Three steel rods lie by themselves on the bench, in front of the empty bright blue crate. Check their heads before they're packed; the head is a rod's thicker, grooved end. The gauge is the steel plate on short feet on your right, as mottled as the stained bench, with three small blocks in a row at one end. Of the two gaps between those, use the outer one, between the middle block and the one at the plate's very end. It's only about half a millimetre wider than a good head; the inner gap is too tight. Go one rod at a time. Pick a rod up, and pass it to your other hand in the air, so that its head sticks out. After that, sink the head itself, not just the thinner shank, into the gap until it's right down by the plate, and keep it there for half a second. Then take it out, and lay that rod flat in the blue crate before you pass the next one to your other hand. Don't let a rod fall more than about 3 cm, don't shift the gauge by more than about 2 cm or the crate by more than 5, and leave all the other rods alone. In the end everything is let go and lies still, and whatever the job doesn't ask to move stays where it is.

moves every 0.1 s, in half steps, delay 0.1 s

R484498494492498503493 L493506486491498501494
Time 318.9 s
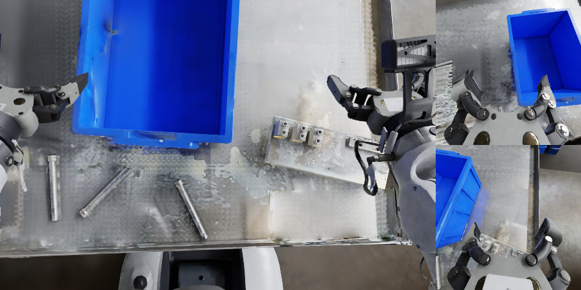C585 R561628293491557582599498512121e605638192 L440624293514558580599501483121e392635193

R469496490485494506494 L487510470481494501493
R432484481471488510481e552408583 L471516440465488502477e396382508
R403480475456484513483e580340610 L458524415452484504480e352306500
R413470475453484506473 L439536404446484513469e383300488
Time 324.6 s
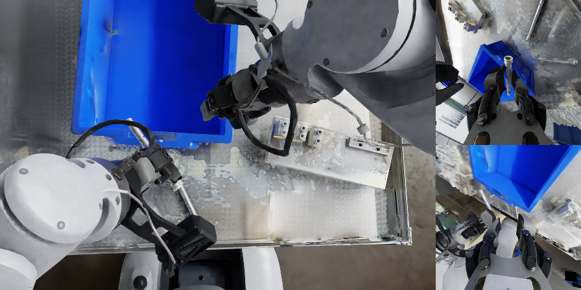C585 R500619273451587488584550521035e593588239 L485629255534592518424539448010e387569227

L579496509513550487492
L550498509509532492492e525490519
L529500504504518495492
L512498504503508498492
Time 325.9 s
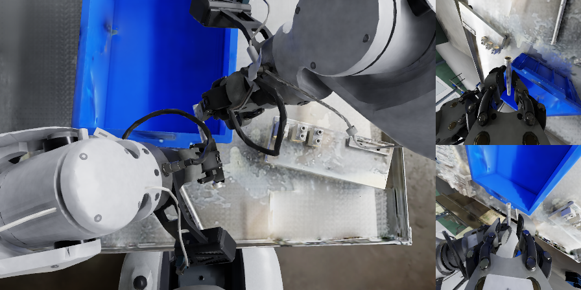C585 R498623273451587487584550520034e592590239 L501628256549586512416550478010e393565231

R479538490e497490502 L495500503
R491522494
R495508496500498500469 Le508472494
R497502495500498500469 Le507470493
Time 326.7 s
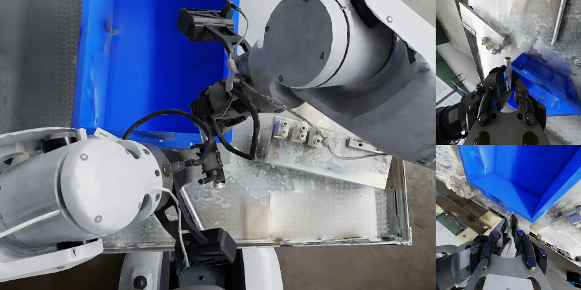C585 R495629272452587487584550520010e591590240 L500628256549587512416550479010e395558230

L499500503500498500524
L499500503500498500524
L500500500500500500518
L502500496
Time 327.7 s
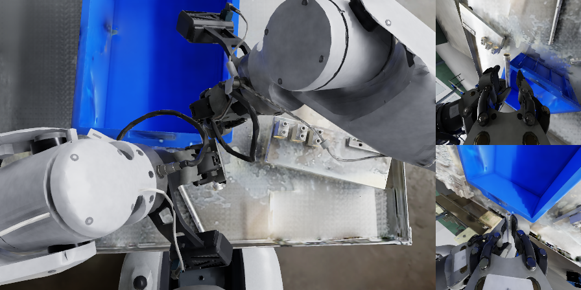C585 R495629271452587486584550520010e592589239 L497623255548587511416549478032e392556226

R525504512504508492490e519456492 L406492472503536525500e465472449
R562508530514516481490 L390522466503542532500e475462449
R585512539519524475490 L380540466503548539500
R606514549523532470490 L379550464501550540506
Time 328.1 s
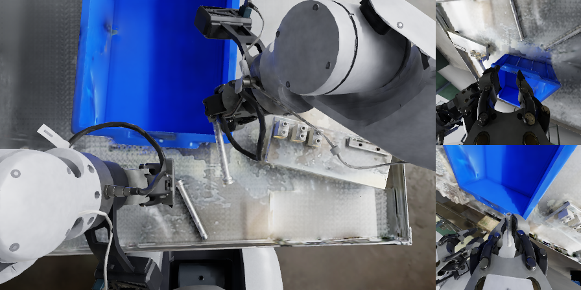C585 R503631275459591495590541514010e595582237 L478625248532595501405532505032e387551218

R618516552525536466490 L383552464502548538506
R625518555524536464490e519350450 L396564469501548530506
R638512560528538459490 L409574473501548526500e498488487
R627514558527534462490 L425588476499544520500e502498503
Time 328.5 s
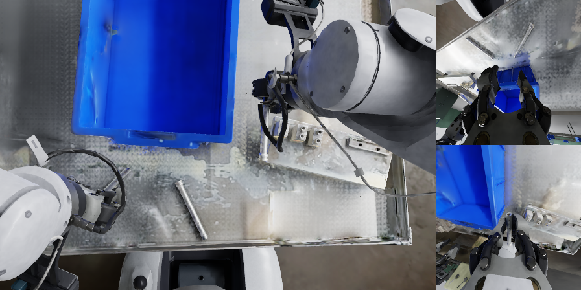C585 R529636287487597522598515491010e600564230 L453640242505600496411506545039e385548213

R609520546522530465490 L440598480501542516500
R571530529514520478490e471454493 L460594484498534508500
R539536514508510487490 L474584484495528503500
R515532504503502493490 L485560493498518501500
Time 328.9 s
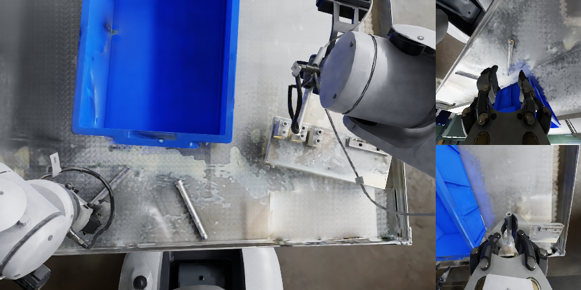C585 R544641294506594533597502477010e596551226 L445656240497600497425500566040e386549216

R505528497 L489538495498510501500
R500514500e484486501 L496518498e515492511
R500506500e484482499 L497506499e513488505
R503496505
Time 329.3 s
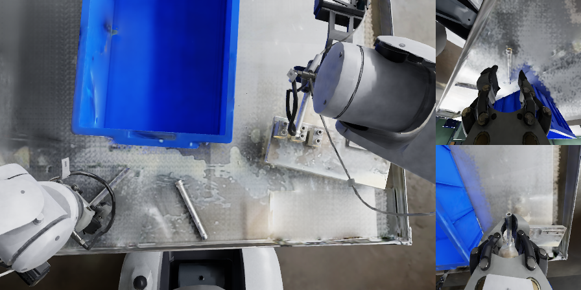C585 R545645294507594533597500477010e595552227 L443663238497600496429500571040e388550219

R501496504
hold
hold
hold
hold
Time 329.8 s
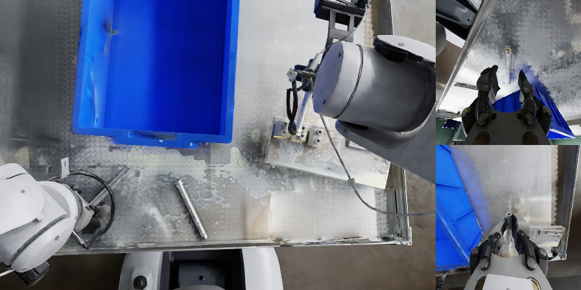C585 R545645294508594533597500477010e594551227 L443662239497600496429500571040e388550219

hold
R496504501
R492506503
R494512502
R496516501e473480504
R497520499e468474503
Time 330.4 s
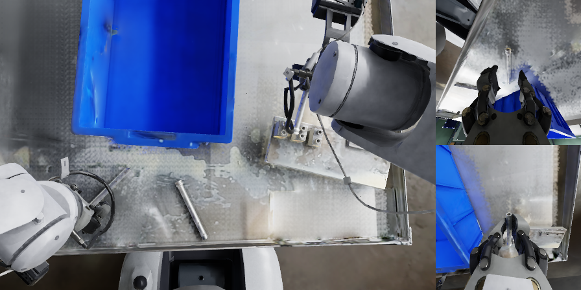C585 R544647295507594533597500477010e593551228 L443662239497600496429500571040e388550219

R504518502
R503524501
R501528497e478494507
R501530497e471488508
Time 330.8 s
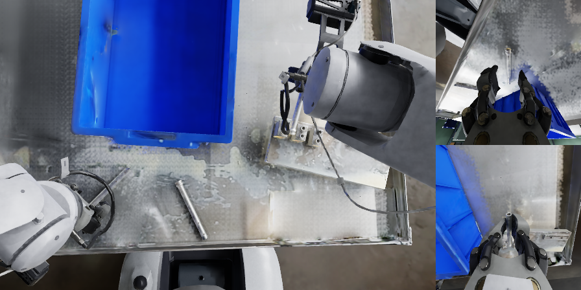C585 R544651295508594534597500477010e589549229 L443662239497600496429500571040e388550219

R500526500
R501520502
R501516497
R501510497e481488501
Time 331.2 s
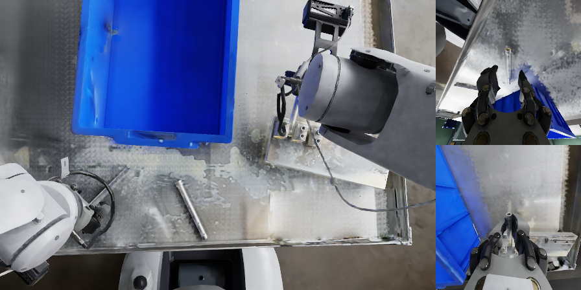C585 R544655295508594534597500477010e585548231 L443662239497600496429500571040e388550219

R501508497e480486499
R501504497
R499502496
R499502496
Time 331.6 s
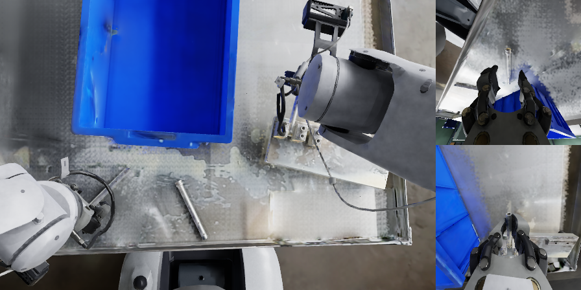C585 R544656295508594534597500477010e583547231 L443662239497600496429500571040e388550219

R499502496
R499502496
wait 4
R500488500
R500476500
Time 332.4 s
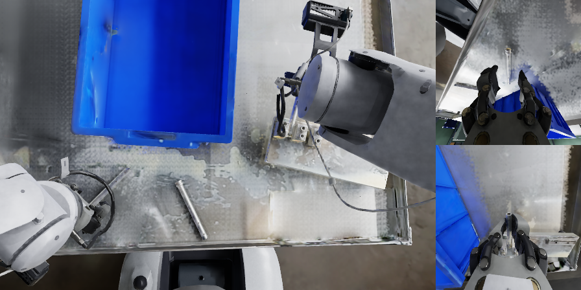C585 R544656294508594533597500477010e583545230 L443662239497600496429500571040e388550219

R501446504
R500426507e488450465
R467416515498496511490e483454468
R435414518493490522490
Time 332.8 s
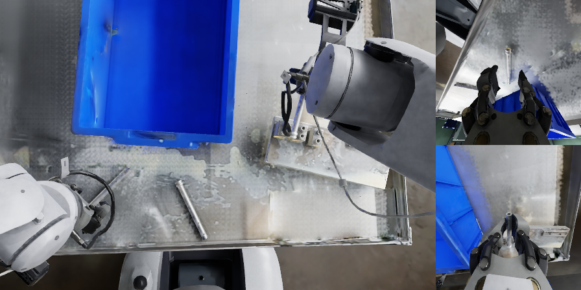C585 R542645293505595529598502478010e581540227 L443662239497600496429500571040e388550219

R404426527494488526490
R387442529494488526490
R370472526491488523490
R366492527494490519490
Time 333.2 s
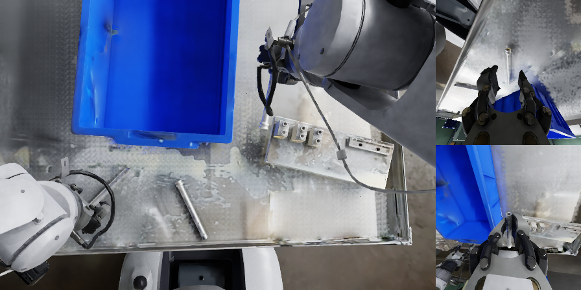C585 R523634297487596523597517485010e576539227 L443662239497600496429500571040e388550219

R362502524494490516490
R360502523494492516490e436554549
R362506522494492516490e435562547
R364510521492492517490
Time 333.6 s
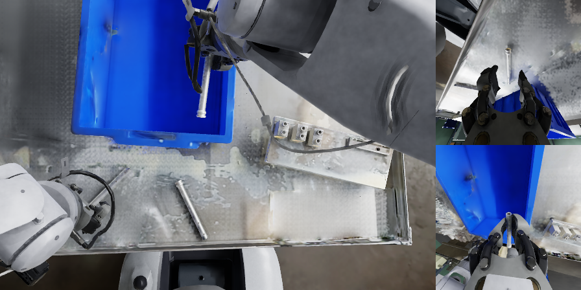C585 R496633301475595517596527489010e563547236 L443662239497600496429500571040e388550219

R384528519493492515490
R399546516496494512490
R432580510497498507490
R450600505499498506490
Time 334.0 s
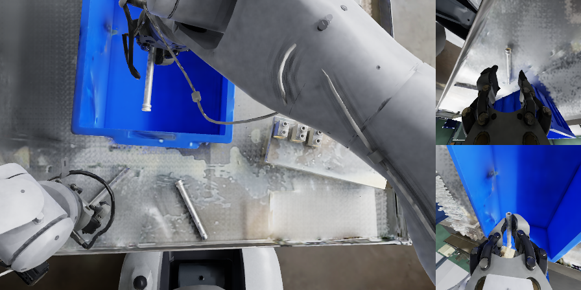C585 R473643305465593512593536492010e549563243 L443662239497600496429500571040e388550219

R474620501e484594523
R488632501e491604518
R491606497
R493576497
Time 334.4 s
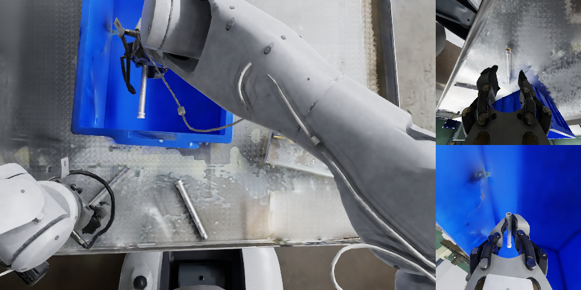C585 R469666305464593511593537493010e545578246 L443662239497600496429500571040e388550219

R498540504
R501522504
R500506507500500500516
R502500506500500500516
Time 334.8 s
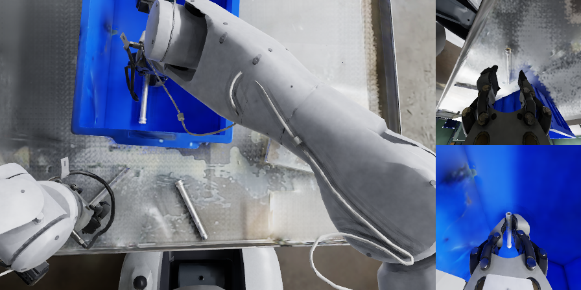C585 R468672304464593510593537493011e543583246 L443662239497600496429500571040e388550219

R502498506503500501513
R502498506
R501498504
R502496506
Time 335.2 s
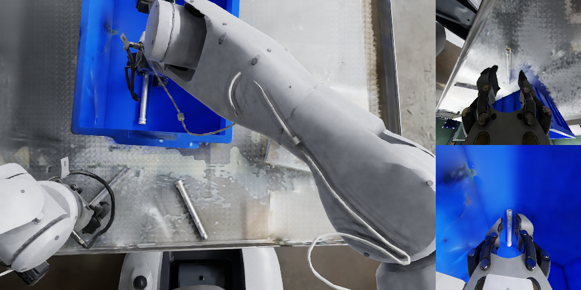C585 R468672304464593510593537493025e543583246 L443662239497600496429500571040e388550219

R501496504
R501498504
hold
hold
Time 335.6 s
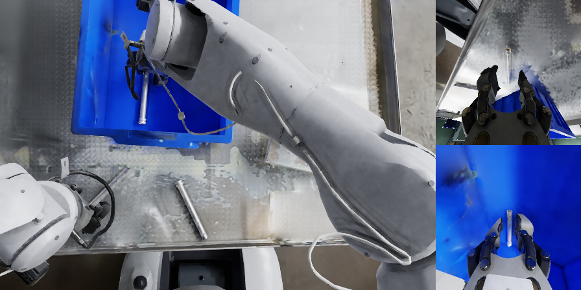C585 R469672305463592511592537493025e543583246 L443662239497600496429500571040e388550219

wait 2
R499482498 L503512501502500499500
R499462498 L504526502505500497500
R500416500 L501542502505500497493
R501382502 L502552499504500495493e521508527
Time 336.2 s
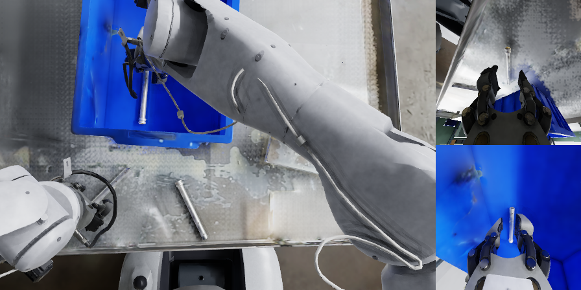C585 R469667305464593511593537493025e544580246 L444666240499600499429499571039e389551221

R507364500 L499546496501498497495e529500528
R514368493501496502500e540436492 L494534495
R531384474498490504500e562440491 L498522497
R541396460496488508500 L499514498
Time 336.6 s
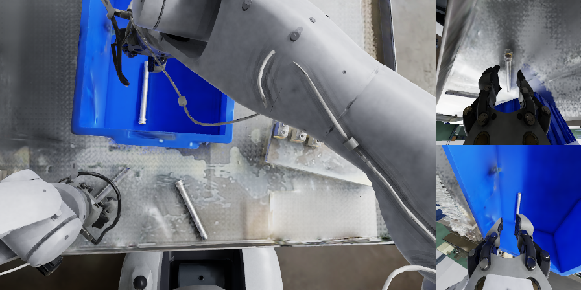C585 R471642303463592509593537495025e551566244 L444674240501600500429500570033e393552225

R565418443496482508500 L499506498500500500467e521486510
R578432430497476509500 L498502501500500500468e523480509
R592446418494474509507 L496482501499502503481
R595452416492474510507 L497466499501500502492
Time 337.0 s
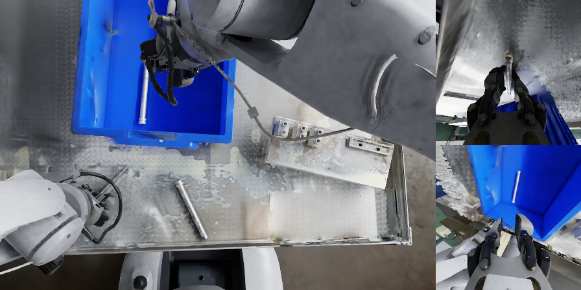C585 R485625287456590498589544510028e572555239 L444674239500600500429500570010e395549225

R584462428494478509506e605496462 L513434498502488499492
R571470441496484508500e588506466 L527408496500476500492
R542478459496488508500 L548394499503466498492e495456457
R528486474498492504500 L558392496503456498492
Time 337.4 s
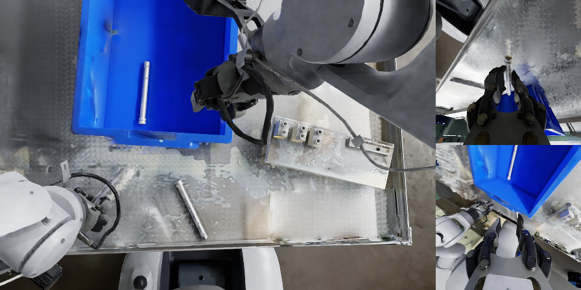C585 R498620276452587489585549519033e587553233 L447660238499600499420500560010e394544220

R514494488 L566400501502454496492
R505498497 L573406508503456491492
L582424521502458482492
L591436530502460474492e515488504
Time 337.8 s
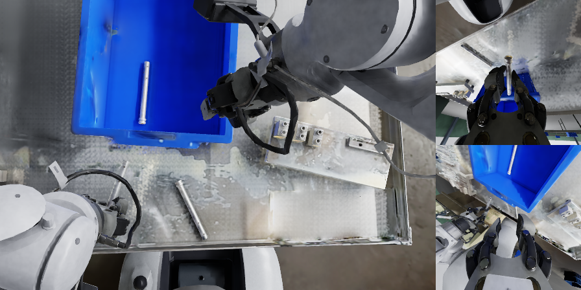C585 R500618273451586487584550521033e591553231 L463639238506600500403506525010e395539216

L598454540500460468492e519494514
L601464552502462467492
L601474552500464464492
L600478550498464462492
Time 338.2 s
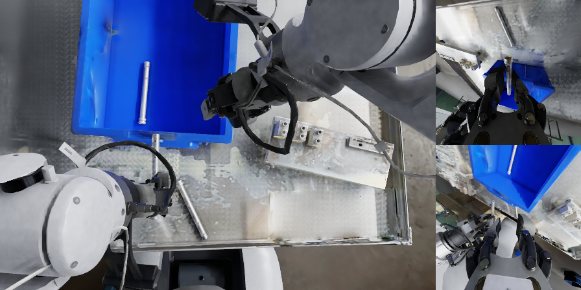C585 R501618273451587487584550521033e591553231 L484631248530595505405530497010e397539220

L584482542499470467492e523502523
L570486535499476474492e527496518
L541492525500484486492
L526494514500492490492
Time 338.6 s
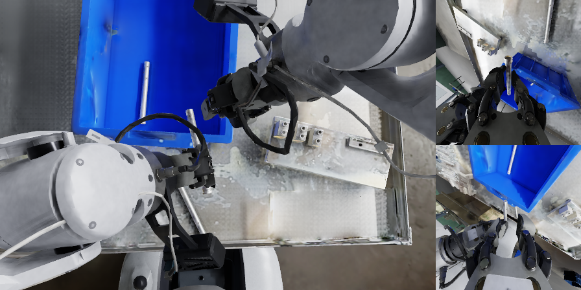C585 R501618273452587487584550521033e591553231 L498628255546588512414547481010e400541224

L513498505
L506500501
hold
hold
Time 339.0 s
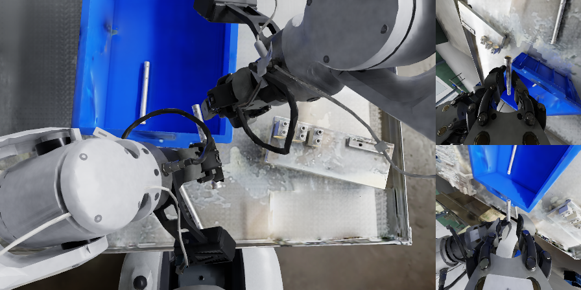C585 R501618273452587487584550521033e590553231 L500628256548587513416550479010e401542225

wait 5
R491516497
R479534495499502498500
R473546489497500499496
R472550488
R480536492
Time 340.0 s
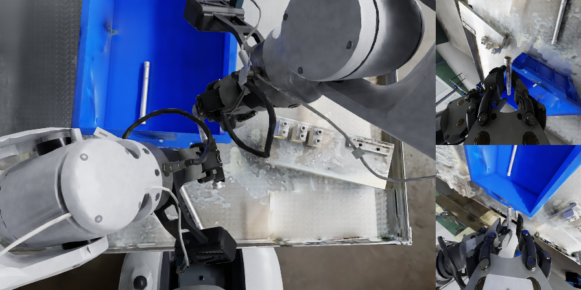C585 R497625273452587488584550521031e589555233 L500628256548587513416550479010e401542225

R487524492
R493510497499500498469
R498504497497500499469
R500500500498500501483e504510502
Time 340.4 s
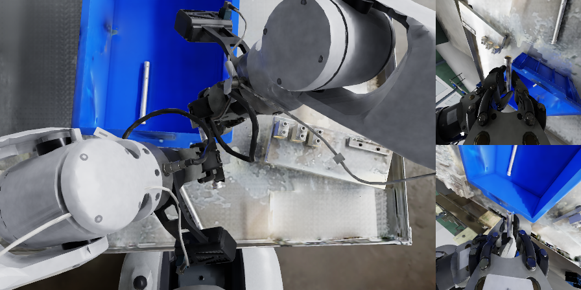C585 R494629272452587487584549520010e587557235 L500628256548587513416550479010e401542225

R498500501500500500490
R498500501500502500490
R498500501501502502490
L500500500500500500524
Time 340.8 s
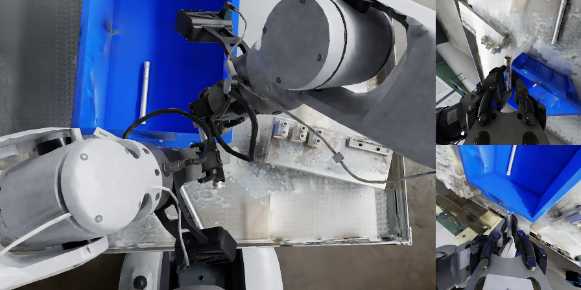C585 R494629272452587487585550520010e587557235 L500628256548587513416550479010e401542225

L502498499500500500524
L499500498498500501518
hold
hold
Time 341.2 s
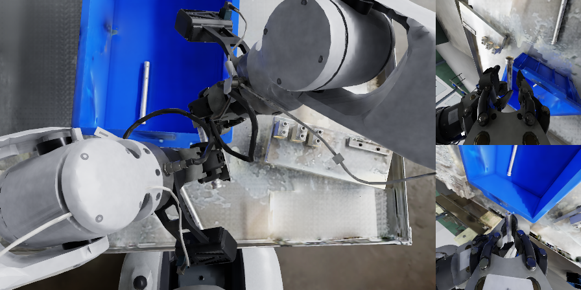C585 R494629272452587487584550520010e588558235 L501628256548587513416550478032e401541225

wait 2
L485476496
L472450490
R513502505502504496490 L471470476494494516500
R525504512504508492490 L478502457487492531500e554440483
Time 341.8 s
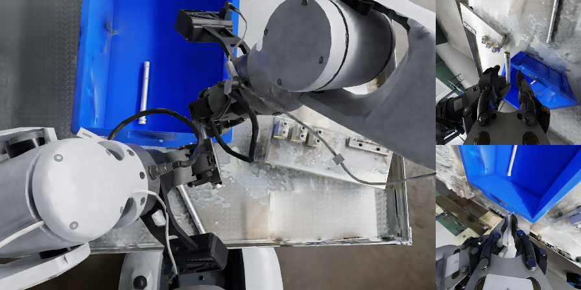C585 R495629272452587488585550520010e588557235 L496623254545588511415547476032e401539222

R556508529510516483490 L490540446483492543506e605430501
R582512541517524476490 L488566447482490551506
R604512550523532470490 L489586452483490543506
R617514553523536467490 L487592463487490533500
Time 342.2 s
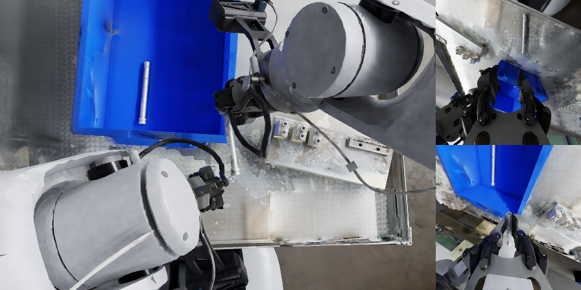C585 R510632280467594505594532509010e592554231 L494634242514599500407513465038e421529223

R622514554524536464490e526490475 L480602475490492524500e592510529
R622514554524536464490 L480608485493492515500e573528535
R608520547522534468490 L477596491496492508500
R598526544520530472490 L479582495497494502500
